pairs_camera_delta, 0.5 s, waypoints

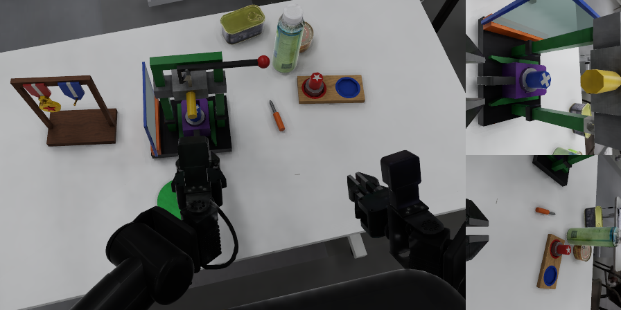R 226 51 830, -26 -41 87, 94 -31 13, 10. L -68 10 893, -9 -51 85, 100 -9 5, 39. Camera 900, 0 -39 -92

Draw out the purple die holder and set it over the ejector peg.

R: position x=+0 y=+0 z=+0 rotation rx=+0.0 ry=-0.1 rz=+0.0 | L: position x=-4 y=-26 z=+40 rotation rx=+0.5 ry=+0.1 rz=+0.0 grip=+1
